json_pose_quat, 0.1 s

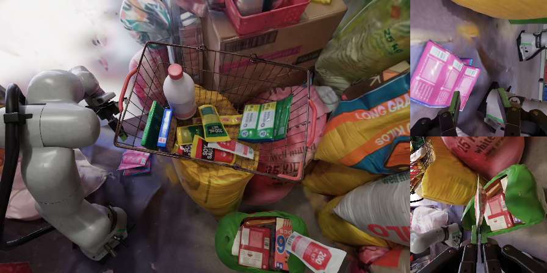R 292 -368 470, 27 69 -67, 13 -72 -68, 8. L 320 475 173, -21 -77 -60, -29 -54 79, 57. Camera 184 -80 1122, 34 25 -91, 59 -81 0
{"right": {"position": [0.292, -0.368, 0.470], "rotation": [0.374, -0.915, -0.009, -0.152], "gripper": 0.008}, "left": {"position": [0.320, 0.475, 0.173], "rotation": [0.446, 0.876, -0.179, -0.026], "gripper": 0.057}}

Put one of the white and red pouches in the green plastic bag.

{"right": {"position": [0.285, -0.365, 0.435], "rotation": [0.390, -0.911, 0.000, -0.134], "gripper": 0.000}, "left": {"position": [0.288, 0.444, 0.198], "rotation": [0.421, 0.890, -0.170, -0.039], "gripper": 0.068}}
